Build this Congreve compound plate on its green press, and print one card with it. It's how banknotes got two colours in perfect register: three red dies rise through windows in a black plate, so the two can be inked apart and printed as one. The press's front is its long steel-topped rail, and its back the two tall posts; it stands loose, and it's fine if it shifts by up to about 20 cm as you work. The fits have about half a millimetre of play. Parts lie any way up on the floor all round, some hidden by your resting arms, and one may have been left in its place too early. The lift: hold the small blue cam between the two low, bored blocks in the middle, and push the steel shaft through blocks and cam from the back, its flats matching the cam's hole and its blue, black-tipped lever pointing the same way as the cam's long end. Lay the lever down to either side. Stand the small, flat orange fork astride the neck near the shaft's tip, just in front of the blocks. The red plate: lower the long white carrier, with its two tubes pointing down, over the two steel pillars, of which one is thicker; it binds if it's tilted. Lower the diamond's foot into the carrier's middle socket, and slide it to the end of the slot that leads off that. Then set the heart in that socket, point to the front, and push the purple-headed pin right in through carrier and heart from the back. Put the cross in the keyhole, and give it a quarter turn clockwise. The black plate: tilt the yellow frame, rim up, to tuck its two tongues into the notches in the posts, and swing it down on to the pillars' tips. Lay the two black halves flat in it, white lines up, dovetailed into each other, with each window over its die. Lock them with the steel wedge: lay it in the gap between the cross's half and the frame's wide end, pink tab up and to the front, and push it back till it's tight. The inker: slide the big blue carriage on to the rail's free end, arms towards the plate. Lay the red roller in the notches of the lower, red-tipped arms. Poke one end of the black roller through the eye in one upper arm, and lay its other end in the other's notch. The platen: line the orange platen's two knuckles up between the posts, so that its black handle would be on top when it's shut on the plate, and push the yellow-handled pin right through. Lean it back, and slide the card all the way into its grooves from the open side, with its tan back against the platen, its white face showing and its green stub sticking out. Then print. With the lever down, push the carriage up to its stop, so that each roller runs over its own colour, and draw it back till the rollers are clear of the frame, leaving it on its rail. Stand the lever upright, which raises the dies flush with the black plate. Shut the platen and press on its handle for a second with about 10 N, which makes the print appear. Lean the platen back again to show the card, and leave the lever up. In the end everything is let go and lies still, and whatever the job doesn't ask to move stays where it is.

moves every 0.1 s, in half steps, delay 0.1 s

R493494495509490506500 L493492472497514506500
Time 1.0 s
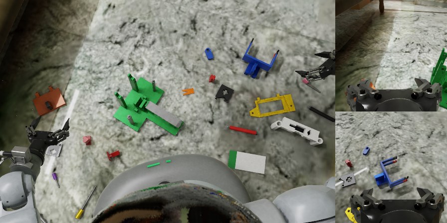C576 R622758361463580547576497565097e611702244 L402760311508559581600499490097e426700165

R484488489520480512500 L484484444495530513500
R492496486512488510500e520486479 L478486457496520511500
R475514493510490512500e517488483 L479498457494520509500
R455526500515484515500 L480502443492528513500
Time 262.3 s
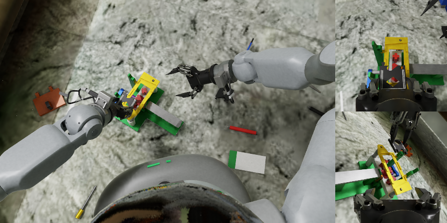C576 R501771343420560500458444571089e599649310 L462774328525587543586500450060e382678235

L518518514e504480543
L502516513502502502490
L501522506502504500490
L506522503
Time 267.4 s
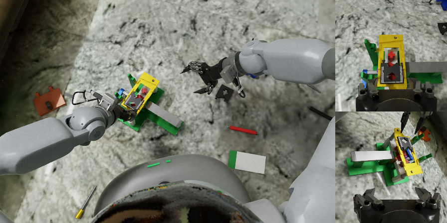C576 R518772345438578499441453566089e605639308 L464777326527587541584500446066e381664252

R567528513504496478500
R566530514504496478495
R566534514504494480495
R565536514504494480500 Le504490513
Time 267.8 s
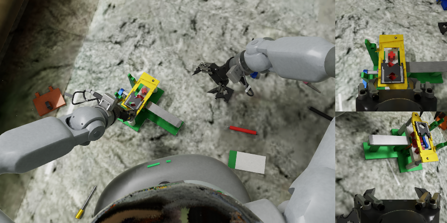C576 R531778347450586499432461562087e604638308 L464777326526587541584500446066e381662253

R563538514502496480495 Le503488515
R561542511502496480500
R561544511502494480500
R559546511502494480500
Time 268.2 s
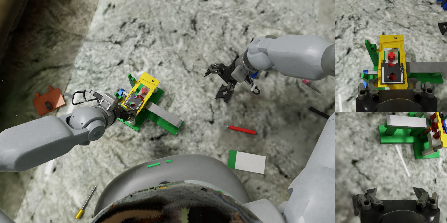C576 R543785349462592499425470559081e602639309 L464777327526587542584500446066e381661254

R557548513502494478500e484526507
R555548512502494478500e482528507
R544546514502494480500 Le504490511
R538544515502492480500 Le504488513
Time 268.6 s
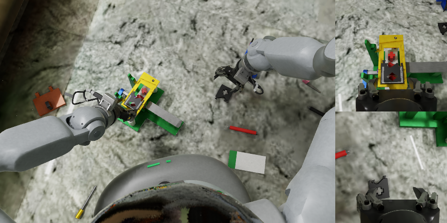C576 R555795351476597499419481556081e598644311 L464777326526587542584500446066e381661254

R533542508501494482500
R525532507503496484500
R517528505501494486500
R510524502500494488500
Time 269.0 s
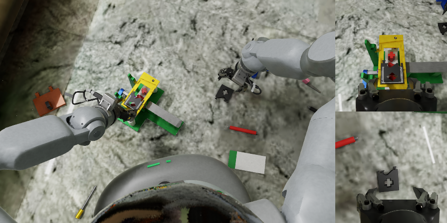C576 R561802353488599500415490552081e593648313 L464777326526587542584500446066e381659256

R506522503500496490500
R506518501500498492500
R506516503501498492500
R506514503501498492500
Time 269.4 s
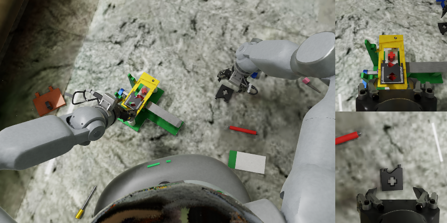C576 R563806353495600499414496551081e588651314 L464777327526587542584500446066e381659256

R504514499500496492500 Le502492511
R504514501500496492500 Le504490511
R502510502
R502504502
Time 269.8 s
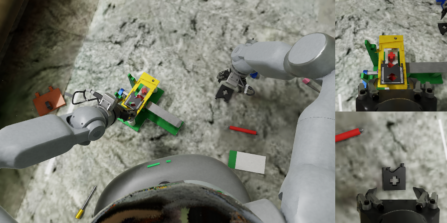C576 R563809353500600499413500549081e585653315 L464777327526587542584500446066e382658257

hold
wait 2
R500520500
R498540502
R494546499
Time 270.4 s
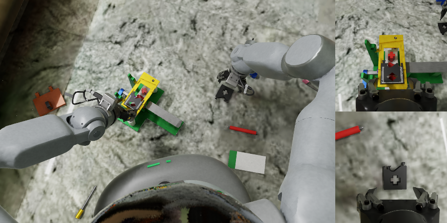C576 R564812353501600499413501549081e584656315 L464777327526587542584500446066e382658257

R493540505
R495524507502500502488
R495512503502500502488
R495506505500500500491
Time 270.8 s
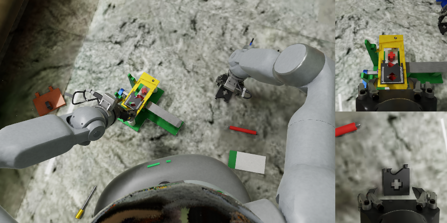C576 R564818353500600499413501549075e581663313 L464777327526587542584500446066e382658257

R496508501
R494506501500500502460
R494502501500500502460
R496500501502500500460
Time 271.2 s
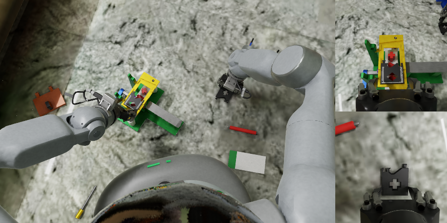C576 R564820353500600499412501548060e580664313 L464777327526587542584500446066e382658257

R496500499500500500460
R496500497500500502460
R496500499500500502460
R498488500
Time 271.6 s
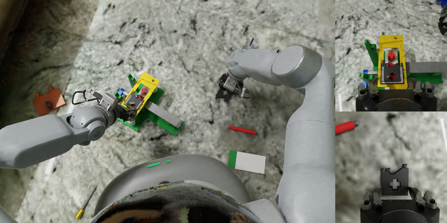C576 R564820354500600500412500548059e580663313 L464777327526587542584500446066e382658257

R498476500
R500452500
R500438498
R499458496
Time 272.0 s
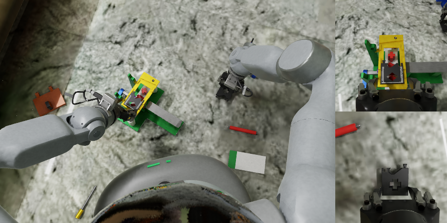C576 R564813354500600500412500548059e583658314 L464777327526587542584500446066e382658257

R499488494
R502502490
hold
hold
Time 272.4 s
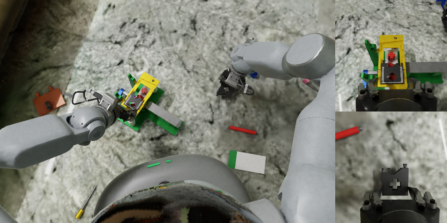C576 R563809354500600500412500548059e585654315 L464777327526587542584500446066e382658257

hold
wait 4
R491472494499502506490 L501488494496508497500
R484444489500504510490 L500476490493518495500
R482428486499506514490 L494470491493520493500
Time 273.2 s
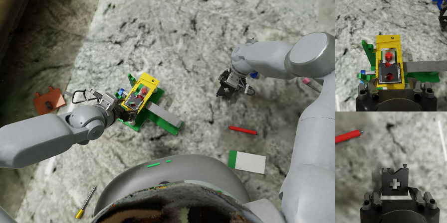C576 R562806353498600499413498549059e587651315 L465776325530587539582497442066e381656257

R487454483498504512490 L491480494497512495500
R478440476497506518490 L498466487497518493500
R462412464497508528490 L508442477494528487500
R454392463495512536490 L514420480499530482500
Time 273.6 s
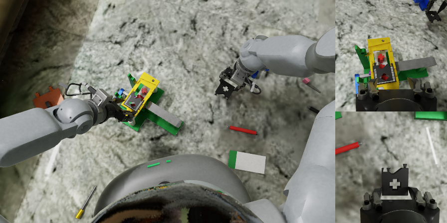C576 R558793350486599499415489552059e597641312 L466769323541586530572490431066e378650255

R454394455493512537490 L520416479504530480500
R451396456493512537490e592466430 L531412475508528479500
R450394460493512537490e589478425 L537408478512526478500
R450394460493512539490 L541408477515524476500
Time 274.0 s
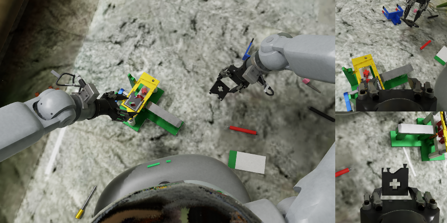C576 R549772341462592496425471559059e614630301 L472751319558578523554484417066e373642249

R448394464493512539490 L541410477517522475500
R450398460491512539490 L542416481521520475505e484504454
R450398460491512539490 L542420483524518478505e486510457
R452400461491510537490 L544426484524516478506
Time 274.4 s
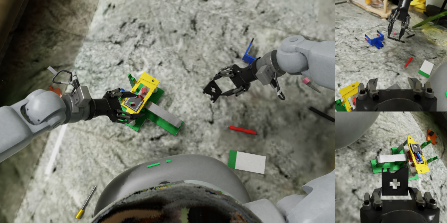C576 R539751333438579495440457567059e627628287 L481733315574563522538489408069e370640241

R452400461489510537490 L544430484524514478500
R459412468490508533490 L535446486522512482500
R466428473493506527490 L528460489519510483500
R468434476493504525490 L524464492519508485500
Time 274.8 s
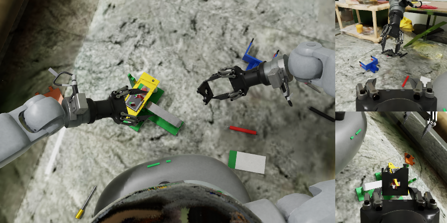C576 R530733326421561494455450574059e634628276 L489720312585547524527500404073e369641237

R479458484497502516490 L511482494509504494500
R481460484495502515490e513514474 L513482496511504494505
R473444481494504521490e514514470 L519476497516506489505
R468432478493504525490 L523472494519506485500e501520494
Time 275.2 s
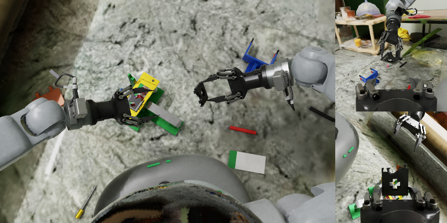C576 R525723321414550493464448577059e637630271 L493714311589538525523508403075e369642237

R466432475491504525490 L521476496521506488500e503522496
R468438474491504525490 L519478497521506488500
R474446477494502521490 L516482501516504489500
R481462482495502515490 L512490500511502494500
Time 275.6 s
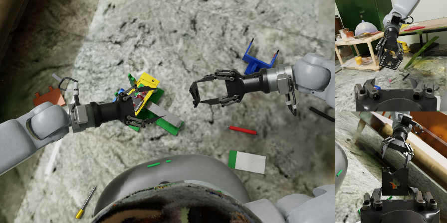C576 R519710317406534494475447581059e639631266 L498709310593526525520520404077e369646237

R491482492497500507490 L516486501518504491500
R496494497 L522482500525506486500
L516492499516504489500
Re503508494 L512496502516504491500
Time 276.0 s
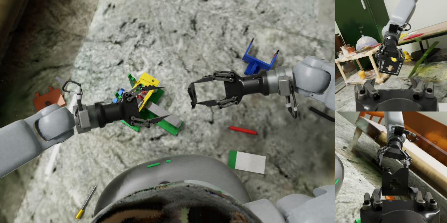C576 R517707315405530493478447582059e639631265 L502705310596515525519531407077e371649239

Re503508493 L513492505520504490500
R501494506 L514496503516504491500e510538500
R501496506 L508498501511502494500e506534491
L507498503514502492500
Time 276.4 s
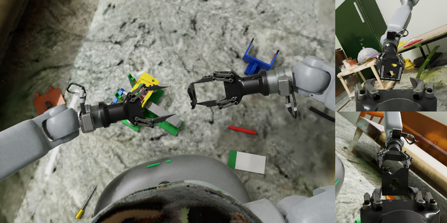C576 R517707315405530493477447582059e639632264 L504704310597505523519541411077e372654241

L511496506518502491500
L511500504518502491500
L507500503514502492500e511536496
L501504504505500497500e505526493
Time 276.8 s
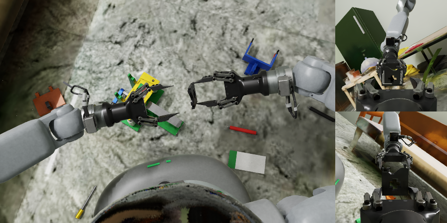C576 R517707315405530493477447582059e639633264 L507702310598496521520550416077e374659242

L497504504
hold
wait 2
L515502505502502500500
L529502507
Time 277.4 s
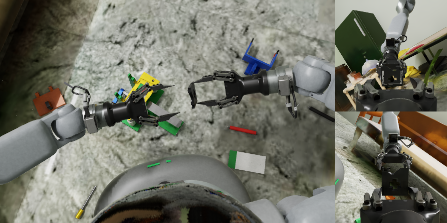C576 R517707315405530493478447582059e639633264 L507703311598495521521551416077e375662241

L533500508503502496500
L525500507e514530503
L519502506e511528496
L515498505
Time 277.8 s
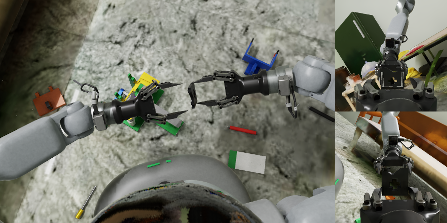C576 R517707315405530493478447582059e639633265 L513703312598493520521552417077e378666244

L516498503
L514500501
L512500500500500500492
L508500501500500500492e506518491
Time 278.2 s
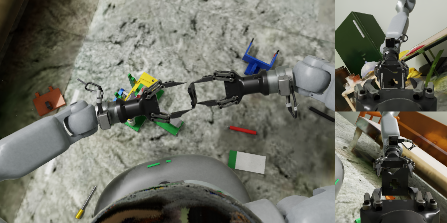C576 R517707315405530493478447582059e639633265 L516702313598494520521552417076e379669244

L508498501500500500494e506520489
L508498501
L506498499502502500460
L505500497500502500460
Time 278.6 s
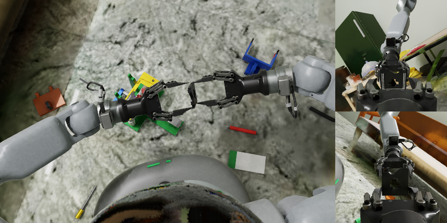C576 R517707315405530493478447582059e639633265 L517702313598494520521552417065e380671243

L502500500500500500460
L502500500500500500460
L502500500500500500460
hold
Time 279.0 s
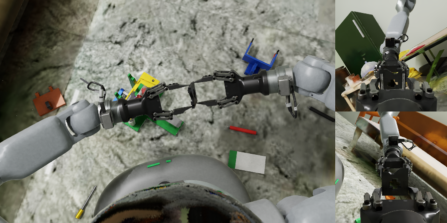C576 R517707315405530493478447582059e639633265 L517702313598494520520552417060e380671244

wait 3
R498498500500500500514
R498498498500500500514
R498498498500500500512
R502500500500500500505
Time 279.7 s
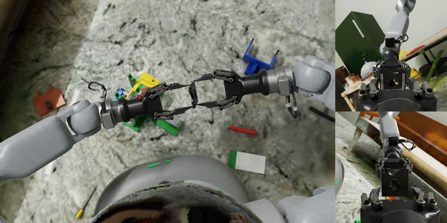C576 R517707315405529493478447582070e639633264 L518702313598494520520552417060e380671244

hold
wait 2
R514498503
R524494502
R537490507
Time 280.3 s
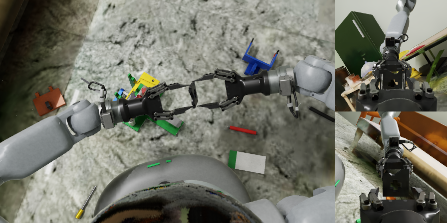C576 R519706315405530492477447582072e640633263 L517702313598494520520552417060e380671244

R546486506
R547486509
R545486508 Le503514486
R542512516488506498500 L498494500512498512490e494504479
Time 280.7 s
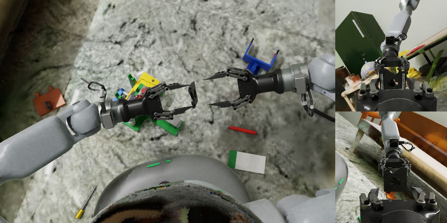C576 R527704315405530492477448582072e641633258 L517702313598494520520552417060e380671243

R538540523474508495500 L496490501522494524490
R518568522467506492500 L493480507526494525490
R500578520465506489500 L495486505526498525490
R494552509479502494500 L497492504515500515490
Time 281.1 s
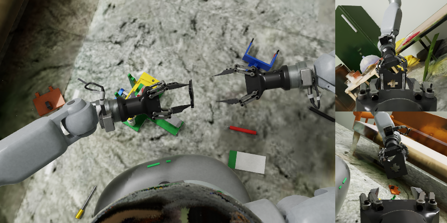C576 R532711320405530492481463591072e640633262 L516702314597507523513566426060e378669240

R492552509479502494500 L493498505514500515490
R487562514471506493500e473520556 L488510508518498524490
R488556508479502492500e480522541 L490504508515498519490
R485548514481502494500 L491506506515502517490e497498493
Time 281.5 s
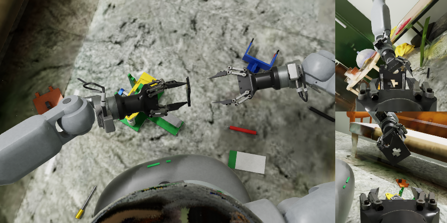C576 R530722322406533489482481596072e635634274 L514703315595517526505575434060e376666239

R482556521474506495500 L484520511520502522490e497498495
R486552512479504494500 L486514512515500517490
R486556508479502492500 L486516510513502519490
R481564515473506493500e468542539 L481526513518504524490
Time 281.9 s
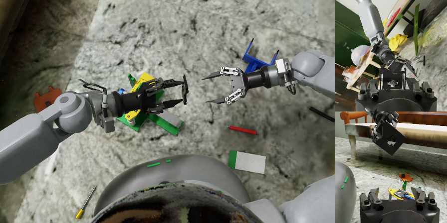C576 R527731325407534487485496599072e630638283 L512706317593526527493582443060e375665238

R484556507479504494500e476542528 L483522513515502519490
R481548515481504494500 L483526513513502519490
R478556522475506493500 L479534514518504524490
R480554510479504494500 L481528513513504519490
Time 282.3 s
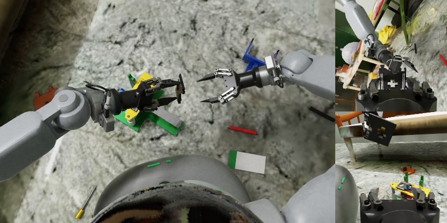C576 R524742328408535485490513599072e624645289 L508711319589536529479586454060e375663239

R480556510479504492500 L479532514513504519490
R479562514473506491500e460548527 L474542520516506523490
R480552510479504494500e466544520 L481534515513504519490
R479550516481504494500 L483534515512506521490e505508507
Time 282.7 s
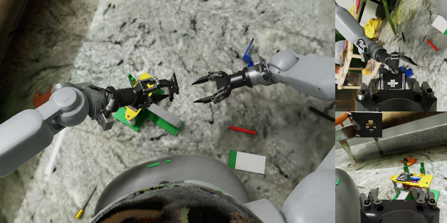C576 R520754330409537482494530595072e616653296 L504718322583546531465587464060e375662240

R476560520477506492500 L476544518514508525490
R477552512481504492500 L481534517511506518490
R478554510479506492500 L479538516511506518490
R474562518475508491500 L476548518514510523490
